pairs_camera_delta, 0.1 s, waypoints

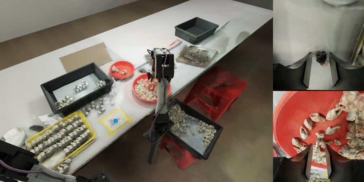R 113 -92 1115, -1 60 80, 60 64 -47, 28. L -645 389 747, -19 44 88, 76 -50 42, 38. Camera 837, 0 -65 -76

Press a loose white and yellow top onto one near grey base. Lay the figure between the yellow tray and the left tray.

R: position x=-3 y=+4 z=+6 rotation rx=-0.2 ry=+0.0 rz=+0.0 grip=-1 | L: position x=-3 y=-18 z=-19 rotation rx=+0.1 ry=-0.3 rz=+0.4 grip=+1
